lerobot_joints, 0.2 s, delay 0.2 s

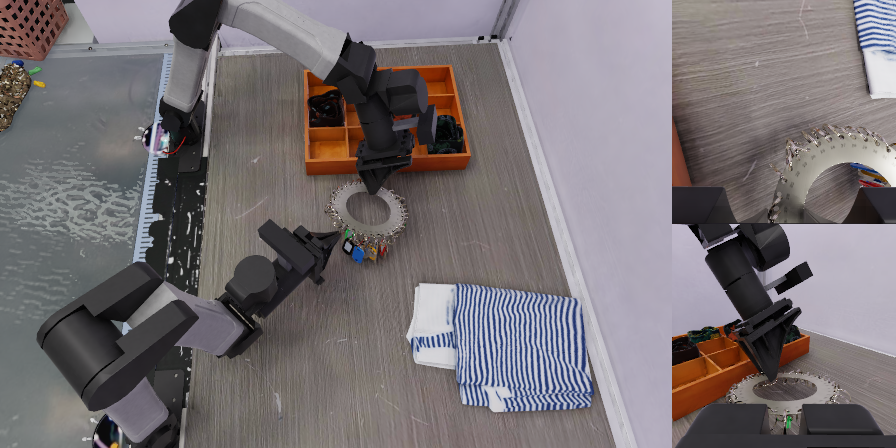R joints 43 102 24 76 0 0, 313 -12 89, 73 69 -3, 69 -73 1, 1. L joints -19 115 89 -39 18 -10, 395 109 64, 28 -42 -86, -28 -90 34, 27. Camera 291 -361 832, 3 45 -89, 100 -7 0
{"right_j1.pos": 43.2, "right_j2.pos": 102.3, "right_j3.pos": 24.4, "right_j4.pos": 76.4, "right_j5.pos": -0.4, "right_j6.pos": -0.3, "right_grip.pos": 2, "left_j1.pos": -18.8, "left_j2.pos": 114.9, "left_j3.pos": 88.7, "left_j4.pos": -38.5, "left_j5.pos": 17.7, "left_j6.pos": -9.6, "left_grip.pos": 37}

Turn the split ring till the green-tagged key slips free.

{"right_j1.pos": 41.9, "right_j2.pos": 98.4, "right_j3.pos": 24.3, "right_j4.pos": 76.5, "right_j5.pos": -2.6, "right_j6.pos": 0.2, "right_grip.pos": 0, "left_j1.pos": -18.0, "left_j2.pos": 119.3, "left_j3.pos": 91.1, "left_j4.pos": -41.3, "left_j5.pos": 22.7, "left_j6.pos": -11.5, "left_grip.pos": 0}
